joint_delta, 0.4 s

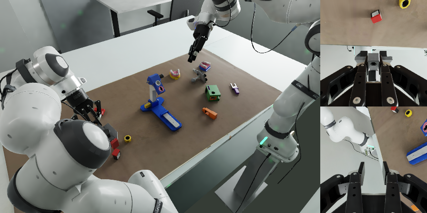R joints -1 -10 13 -111 55 85 -48, 391 -81 378, -38 73 -57, 66 -22 -72, 34. L joints 79 33 -93 -103 13 69 -27, 407 420 233, -59 -17 -79, 17 -98 9, 21. Camera -175 522 868, 57 -42 -70, -59 -81 0

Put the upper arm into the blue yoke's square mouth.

R499442482409577464546501 L515478440508440498454479
